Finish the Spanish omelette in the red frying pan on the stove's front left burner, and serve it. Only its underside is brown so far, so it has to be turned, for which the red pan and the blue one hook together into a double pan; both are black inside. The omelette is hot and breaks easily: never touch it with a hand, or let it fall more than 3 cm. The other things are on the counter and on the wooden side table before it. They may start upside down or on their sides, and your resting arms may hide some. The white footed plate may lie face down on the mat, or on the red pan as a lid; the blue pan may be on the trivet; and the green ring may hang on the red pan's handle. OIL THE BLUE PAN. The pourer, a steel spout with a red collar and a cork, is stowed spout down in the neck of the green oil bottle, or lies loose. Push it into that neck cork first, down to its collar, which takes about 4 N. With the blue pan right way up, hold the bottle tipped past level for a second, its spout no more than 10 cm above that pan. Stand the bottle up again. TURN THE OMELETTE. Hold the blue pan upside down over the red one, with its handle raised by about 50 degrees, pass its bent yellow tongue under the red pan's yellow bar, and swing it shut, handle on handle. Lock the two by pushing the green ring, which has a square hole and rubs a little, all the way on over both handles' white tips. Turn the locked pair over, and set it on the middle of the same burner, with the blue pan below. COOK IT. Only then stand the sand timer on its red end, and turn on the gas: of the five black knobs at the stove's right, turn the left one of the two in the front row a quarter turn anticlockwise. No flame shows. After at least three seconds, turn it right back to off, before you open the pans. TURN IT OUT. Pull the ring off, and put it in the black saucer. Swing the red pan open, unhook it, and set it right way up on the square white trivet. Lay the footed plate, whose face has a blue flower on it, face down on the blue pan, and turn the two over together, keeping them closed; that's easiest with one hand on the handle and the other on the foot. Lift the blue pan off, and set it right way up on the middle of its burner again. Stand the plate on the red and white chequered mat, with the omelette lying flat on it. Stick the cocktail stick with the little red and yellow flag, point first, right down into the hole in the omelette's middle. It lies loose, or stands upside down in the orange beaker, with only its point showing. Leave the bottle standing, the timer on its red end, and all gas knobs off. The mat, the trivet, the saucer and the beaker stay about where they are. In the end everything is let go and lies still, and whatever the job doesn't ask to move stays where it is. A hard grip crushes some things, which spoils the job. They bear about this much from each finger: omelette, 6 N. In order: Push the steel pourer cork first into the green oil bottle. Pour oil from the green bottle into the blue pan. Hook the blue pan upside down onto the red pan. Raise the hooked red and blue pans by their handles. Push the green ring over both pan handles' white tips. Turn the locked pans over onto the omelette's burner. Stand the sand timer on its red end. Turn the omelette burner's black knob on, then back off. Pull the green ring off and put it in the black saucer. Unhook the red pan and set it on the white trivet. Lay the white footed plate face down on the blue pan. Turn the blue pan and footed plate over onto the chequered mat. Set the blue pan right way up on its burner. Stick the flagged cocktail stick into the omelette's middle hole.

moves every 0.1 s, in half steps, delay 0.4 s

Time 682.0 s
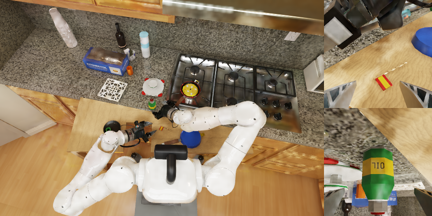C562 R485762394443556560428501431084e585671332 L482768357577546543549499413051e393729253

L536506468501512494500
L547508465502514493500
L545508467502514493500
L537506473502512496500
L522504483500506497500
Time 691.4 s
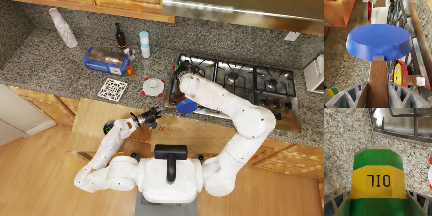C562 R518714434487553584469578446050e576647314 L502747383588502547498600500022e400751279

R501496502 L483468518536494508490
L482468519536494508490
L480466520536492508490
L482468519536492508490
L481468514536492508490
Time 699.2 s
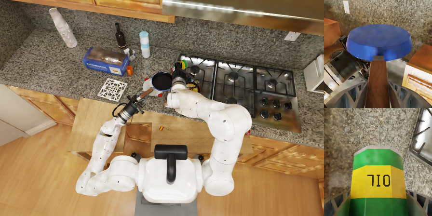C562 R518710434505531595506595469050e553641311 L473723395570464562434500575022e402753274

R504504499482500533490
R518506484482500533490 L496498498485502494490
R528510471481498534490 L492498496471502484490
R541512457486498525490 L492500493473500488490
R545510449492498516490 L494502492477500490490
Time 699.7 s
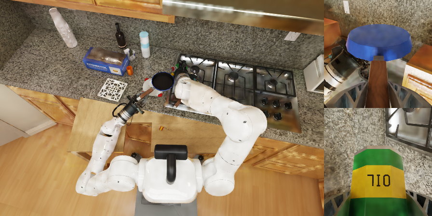C562 R519713433492548587478585451050e567641309 L473723395570464562434500575022e401752273

R541512445492496513490 L494500495480500490490
R527508462496498508490 L498500497485500494490
R529510461496498508490 L495500496485500494490
R537510453494496512490 L492500496481502492490
R546514448492496513490 L495500496480502490490
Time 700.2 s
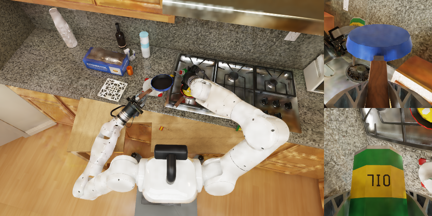C562 R529715422480555581462572441050e583644301 L471723394567470568436525573022e400750268

R528508464497498510490 L496500498485500494490
R528510464497498510490 L496502495485500494490
R534514452494496512490 L492502496481500492490
R543520448491498512490 L494500495480500490490
R527512465496498508490 L496500498485500494490
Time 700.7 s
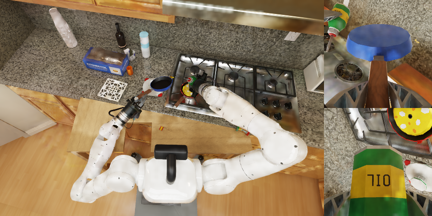C562 R538718412474557578457565438050e596648289 L470722393565476572440541569022e399748265

R527512465496498508490 L496500498485500494490
R535518454494496512490 L493502498481500492490
R543522451492496513490 L494500495480502490490
R529514466496498508490 L495500496485500494490
R528512467496500508490 L495500496485500494490
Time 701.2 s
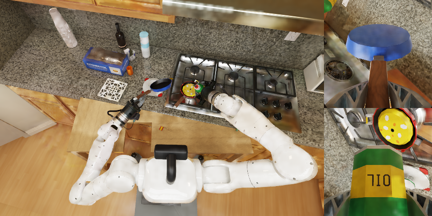C562 R547722401467558574453558433050e604655278 L468722393564482575444556561022e399746262

R534520455493498510490 L494502495481500492490
R543526451491498512490 L492500496480500490490
R530516467496498508490 L496500495487500492490
R530514467496498508490 L495500496485500494490
R538520457493498510490 L495502496481502492490
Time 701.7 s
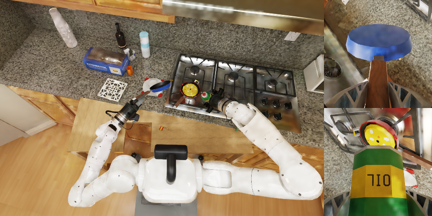C562 R557727389459559570450549429050e608660266 L467722392563489577450570551022e399745261

R550524453492500509490 L495500496481502492490
R534516469495500506490 L496502498485500494490
R533516470495500506490e498506484 L496502498485500494490
R539522459494498509490 L495502496481500492490
R548526454493498510490 L495500496480500493490
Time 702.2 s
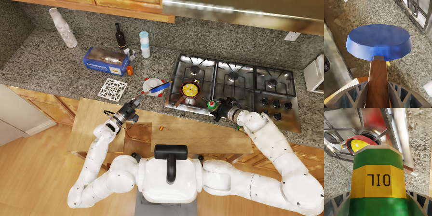C562 R566733378453560564447539425050e606661258 L466722391563496578458582539022e399744260

R536516471495500506490 L498500497486500495490
R536518471494500505490 L498500497486500495490e498498501
R539524459492498509490 L496502498480500490490
R548532454490498510490 L494496499480500490490
R534520472495500506490 L496498501488498494490
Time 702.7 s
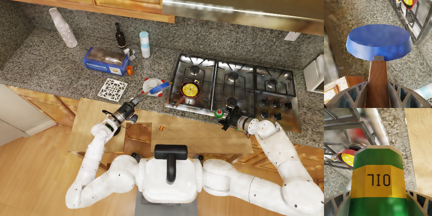C562 R575739368447560560446531422050e605661253 L465722390563502578464590526022e397743260

R534520472495500506490 L496498501488498494490
R537528460493498508490 L499500498481500492490
R547536455490500507490 L496500501480498493490
R530524470494500505490 L496500501486498495490
R531524472495500506490 L498498501486498495490
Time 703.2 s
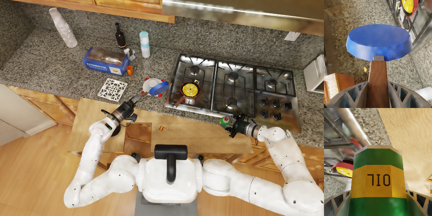C562 R583745358441560555446522419050e606662253 L464722390563509577473596511022e396741261

R536530461492498509490 L500500503481498492490
R545540454489498508490 L500498503480498490490
R532526473494500505490 L495498504486498495490
R532526473494500505490 L495496506486496495490
R537532463493498508490 L498496507481494492490
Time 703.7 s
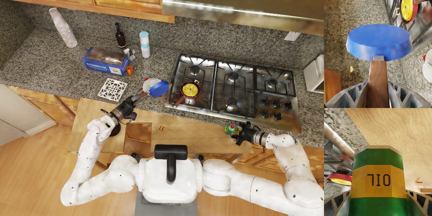C562 R592753348437559550446512417050e608665254 L464722390563517576481598494022e393737264

R545542454490498507490 L499496506480496490490
R531526472494500505490e512512519 L498498504488498494490
R519536486e513514520 L497498510482494493490
R513554488497500502490 L502496513470492487490
R509552488 L506492518468490487490
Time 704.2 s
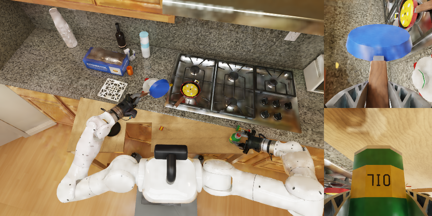C562 R600761338432558544447502415050e612670258 L465722390563525574490597476022e389732268

R508534497 L506496521466488488490
R503516500 L510496523467488490490
R502508499 L510496527468486491490
R502508499499500498535 L515494534467482492490
R502508499499500498535 L517494537468482494490
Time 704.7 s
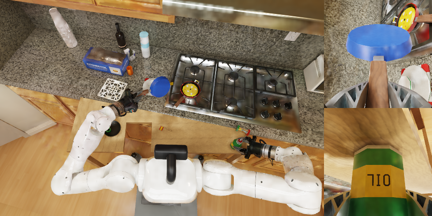C562 R603771335431558543447500415050e616675262 L466721393561536570503588452022e385721277

R500506497498500501529 L518494541469480496490
R500504497498500501509e503510490 L521494544468478497490
Re500508487 L526494545469478498490
L529492546470476497490
L535496541472476496490
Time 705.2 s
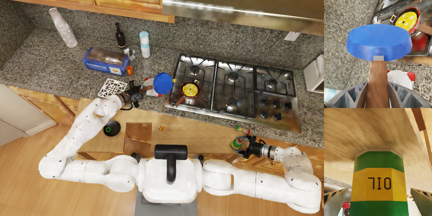C562 R603772335431558543447500415083e616676262 L472720401555553565519568429022e385695291

L540496537472478496490
L547498530471478494490
L552498529472474493490
R519484486 L554504519477476492490
R541466475 L556506511481480492490e563462535
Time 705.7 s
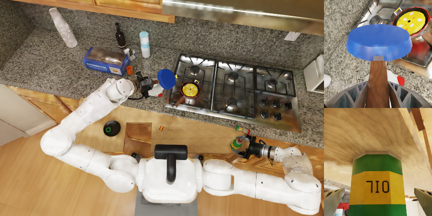C562 R604772335431558543447500415084e616677261 L482720409544570556537543418022e398670307

R546464478 L545506507485484494490e557460520
R537472483 L542508503488482497490
R531474482 L554514495488480494490
R534474482 L565518487487482492490
R521486492 L562518483488482494490e563468508
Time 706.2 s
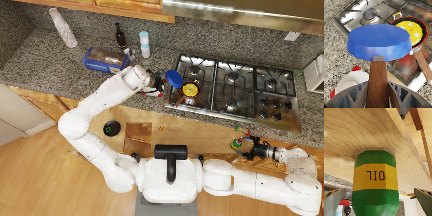C562 R609767331431558542447499415084e616676260 L496722412539579548555522419022e414660319

R509496498 L559516486491484494490e564464502
L546512491494486495490
L535510494494488495490
L525504496496492498490
L522502499499494498490
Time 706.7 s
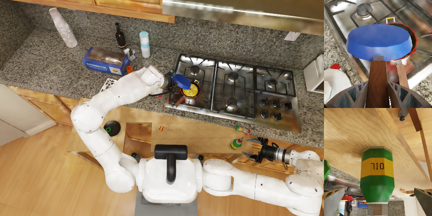C562 R615763328431558543447499415084e615676259 L512727408536582544569508428022e427654323

L523502498498494497490
Re500506490 L522504496498496497490e528488497
Re500506490 L519502498499496498490e524488495
L511500502499496498490
L514500502499496498490
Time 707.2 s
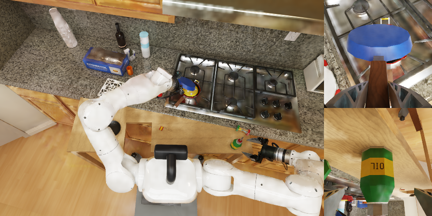C562 R615762328431558543447500415084e615676258 L518729406534584543575503434022e435651324

L516502501499496498490
L516502498499496498490
L511500502
L507498502
L504496502
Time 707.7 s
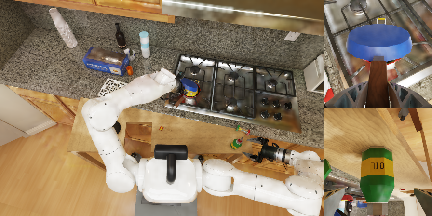C562 R615762328431558543447500415084e615676258 L522730404534584542577501437022e439649324

L504498502
L504498502
hold
hold
hold
hold
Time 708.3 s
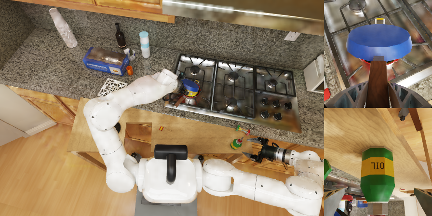C562 R615762328431558543447500415084e615677257 L523730404534584543578500438022e441649324

L506508508
L508516514
L510518513499502498490
L503510508
L502508506
L503508508
L506512508
L504512509500502500490
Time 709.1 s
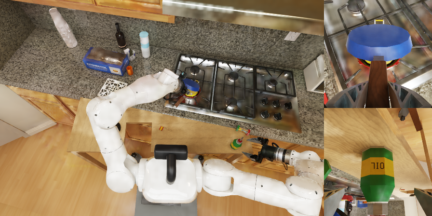C562 R615762328431558543447500415084e615677257 L525733407535584542578500437022e442651326

L504512509
L502508506
L500504503
hold
hold
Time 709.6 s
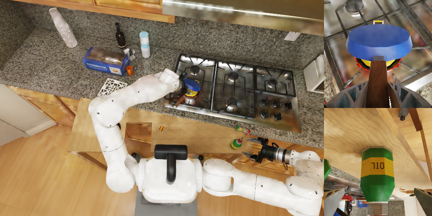C562 R615762328431558543447500415084e615677257 L527735409535584542577500436022e443652328

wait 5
L502504503501498502490
L506508508
L507508510
L506506511
L508504511
L510506510
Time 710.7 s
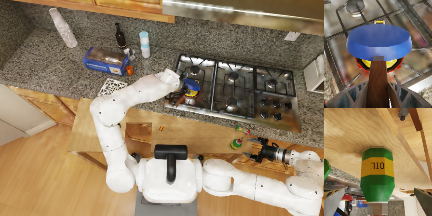C562 R615762328431558543447500415084e615677257 L527736410534584543577500437022e445653329

L506508508502500499490
L504510505503500498490
L499514498505500496490
L495518494506500495490
L490524487508500494490
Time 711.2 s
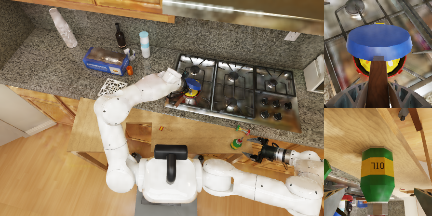C562 R615762328431558543447500415084e615677257 L529738413535583543577501437022e446654331

L488526484510500493490
L487526482510500493490
L490524483510502493490
L491524484510502493490
L491526484510500493490
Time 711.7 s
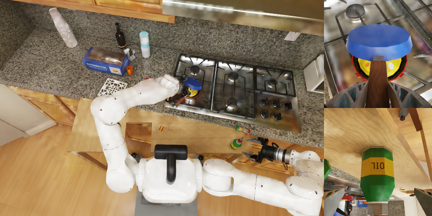C562 R615762328431558543447500415084e615677257 L528742412539578549578500437022e442655331

L492530486508500491490
L493530488508500491490
L493528488510500493490
L493528488510500493490
L493528488508500491490
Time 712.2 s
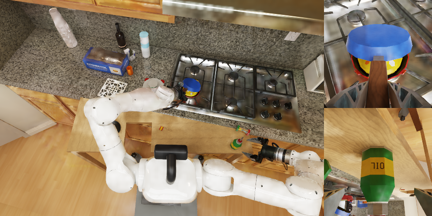C562 R615762328431558543447500415084e615677257 L526747409546569557577501437022e436657331

L494528489508500491490
L494528489508500491490
L493528490510500490490
L494530492510500493490
L495530494510500493490
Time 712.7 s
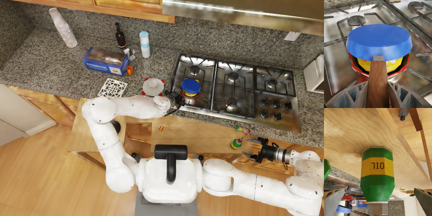C562 R615762328431558543447500415084e615677257 L525753408551559563577501437022e433661334

L498528494508500491490
L498530494508500491490
L499526496510500493490
L498524497508498494490e502532519
L499520498505498494490e499528516
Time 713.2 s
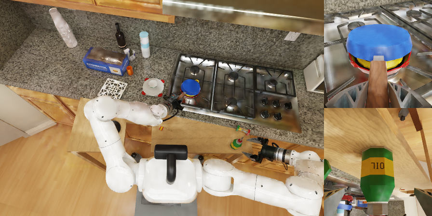C562 R615762328431558543447500415084e615677257 L524760407555548568577501437022e432668338

L500516497504500495490
L498514501505500496490
L498516501506500495490
L498514501505500496490
L497508500
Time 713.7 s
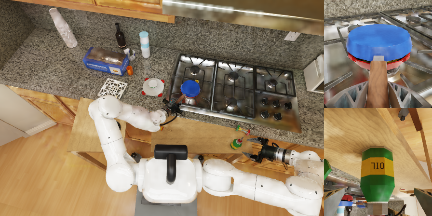C562 R615762328431558543447500415084e615677257 L524765406558539571577501437022e434674342

hold
hold
hold
R500470500 L500502500500498500529
R502440499 L500502500500498500529
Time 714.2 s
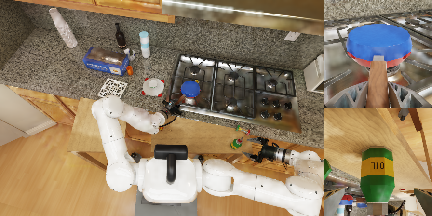C562 R615762328431558543447500415084e615676257 L524767406559535572577501437022e435677344

R502432503 L502502499500500500522
R492436503503502498500 L502500499500500500505
R486432505505504496500
R484428505505506496500e462450483
R486454505e474464495
R474464505504506492500
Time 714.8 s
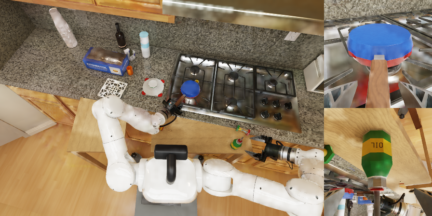C562 R615750328432559543447500415084e611671254 L524767407559535573578501437048e435677344

R457456509508514487500
R447448509508516487500
R459472505504506495500
R456476508507508492466 L484490482
R448468514512518486466 L469482466e463484480
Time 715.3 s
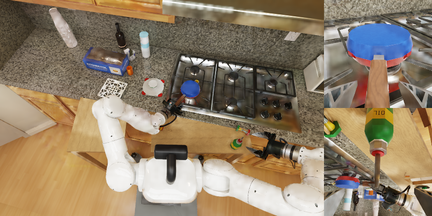C562 R610736329441561552439509421084e600660248 L524767406558535573578501437048e435677344

R441470511510516487480 L467480465e458482477
R437474519508512491500e414472482 L456476481495500504500
R439472528510514493500e415476486 L442468496490500507500
R438472531511516494500 L434460505490498507500
R457484519506510498500 L460472503
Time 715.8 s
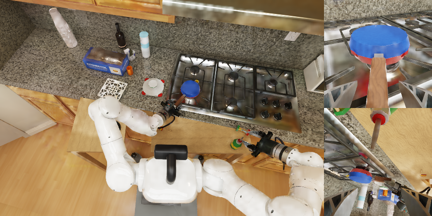C562 R599727332455562564431521431051e580650239 L520764401559535573578501437048e430674340

R463486530505504504500 L460476503495498504500
R464480549506506508500 L446474501490498507500
R456480555507508510500 L433460507492498506500
R471488534505504506500 L456472505e459492451
R476492538504500512500 L453480500494496505500e461496451
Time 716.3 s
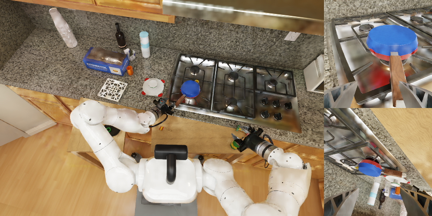C562 R588721339464558573425528441051e564646236 L508758400556544570578499437048e417667328

R479490558506500518500 L442480493489498508500
R477488567506500518500 L433468497493498508500
R487492542503502510500 L453480500495498504500
R489494543502500513500 L452488493494498505500
R487494560504498522500 L436490488490496507500
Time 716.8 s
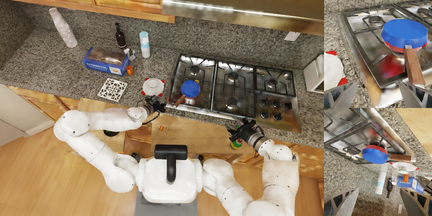C562 R580717352461550577420523445051e568646239 L494752400553553566579499438048e406663315

R489494568504496525500 L428484487490496507500e465510433
R497496542502498513500 L454490492495498504500e475512456
R495500544502502513500 L454492492495498504500
R485502561500504520500 L440498480490498507500
R480504567498502524500 L427494482490496507500
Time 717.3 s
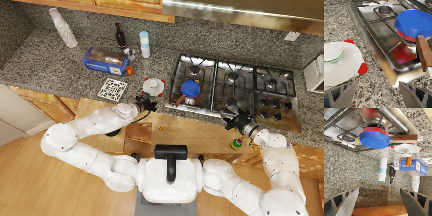C562 R576716367452539578418510444051e583647247 L479749397548561562580499440048e400662300

R489500543501502514500 L452494489495496504500
R487508540496508511500 L452496489495496504500e491506464
R477514552492512513500 L440502477492498506500e493504458
R462520556490512517500 L430498477490496507500
R475514534494508512500 L453498487494498505500
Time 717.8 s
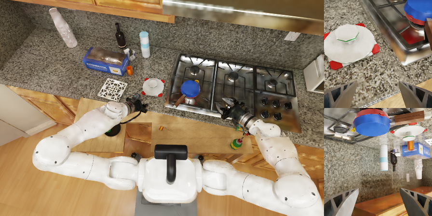C562 R573716379448532579416497446051e596651257 L466748393544567559581499441048e397662289

R475516524492508506500 L452500486495498506500
R472522533488516507500 L439506475492498506500
R460526533486516508500 L428504474490496507500
R473518518491510504500 L452502486494496505500
R475518514490510503500 L455504483495496504500e500502477
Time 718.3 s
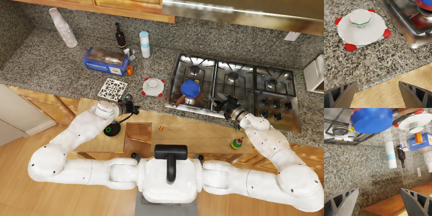C562 R568720391454532583411485457051e601653264 L453749387540574554581499442048e397661280

R473524518485516504500 L444512469492498506500e503500470
R462526519482516503500 L433512467492496506500
R473518510490510503500 L456506481495496504500
R475516506491508502500 L459512478495498504500
R476524511486516501500 L450518467492498506500
